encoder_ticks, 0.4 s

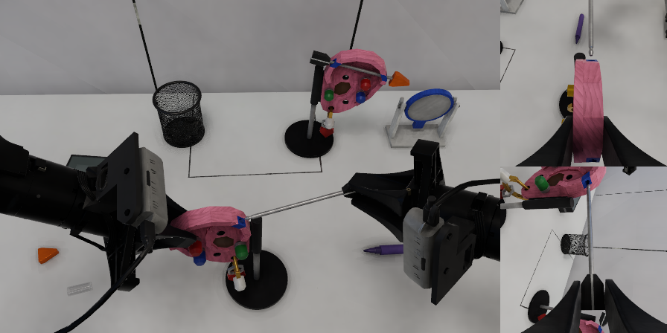R joints 5 72 -25 -79 -48 -36, 272 -121 232, 55 77 -32, 22 24 95, 19. L joints -14 81 -48 -56 53 98, 249 83 198, 12 -73 -68, -99 -17 0, 21. Camera 2 0 623, 62 0 -78, -1 -100 -1
2105,2863,1759,1152,1499,1639,19,1891,2969,1505,1406,2650,3163,21

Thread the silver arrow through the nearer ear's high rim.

2151,2867,1766,1200,1530,1615,0,1891,2969,1505,1406,2650,3163,16
